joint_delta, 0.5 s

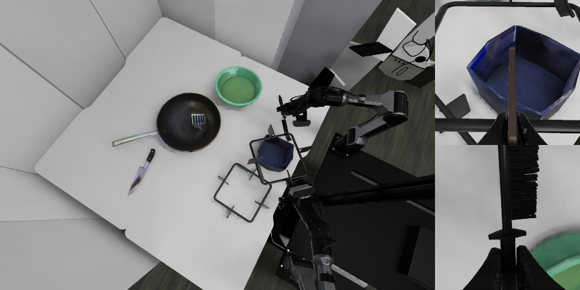R joints 13 88 -70 -8 60 -112, 336 -242 188, 27 -5 -96, 75 64 18, 11. L joints -71 62 -31 70 23 -79, 184 47 209, 57 -59 -57, -73 -69 -1, 4. Camera 375 299 1095, 16 -26 -95, -86 -51 0

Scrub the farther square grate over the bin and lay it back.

R500495497500481514489 L496511499512474487496
